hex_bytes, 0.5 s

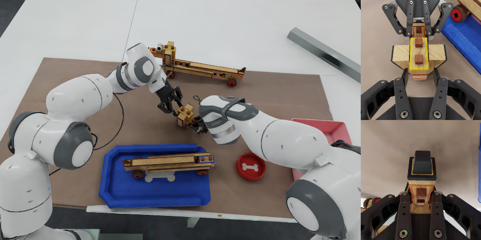R 76 927 539, -55 76 33, -52 0 -86, 32. L 8 891 580, 52 78 -36, -56 -1 -83, 50. Camera 975, 2 86 51, 100 -2 0

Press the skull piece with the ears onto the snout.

8008008008008007F6FFD7F87FC7F48008008006D2
